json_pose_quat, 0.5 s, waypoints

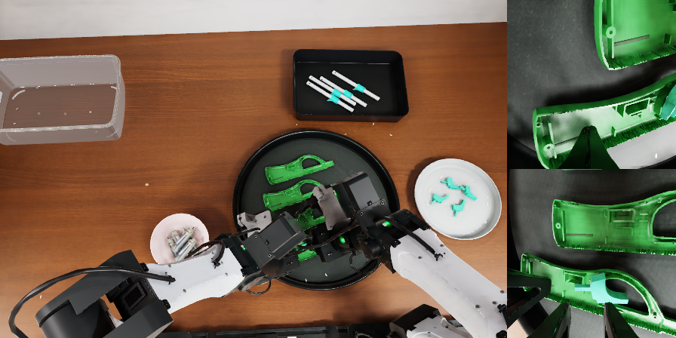R 194 -100 62, 13 42 -90, 36 -86 -35, 23. L 165 -38 20, 13 -39 -91, 25 -88 41, 0. Camera 21 28 897, 37 -1 -93, -4 -100 0
{"right": {"position": [0.194, -0.100, 0.062], "rotation": [0.199, -0.960, -0.167, -0.104], "gripper": 0.023}, "left": {"position": [0.165, -0.038, 0.020], "rotation": [0.209, 0.968, 0.136, 0.039], "gripper": 0.000}}

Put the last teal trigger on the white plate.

{"right": {"position": [0.197, -0.107, 0.061], "rotation": [0.195, -0.961, -0.165, -0.110], "gripper": 0.024}, "left": {"position": [0.163, -0.037, 0.018], "rotation": [0.200, 0.969, 0.139, 0.039]}}
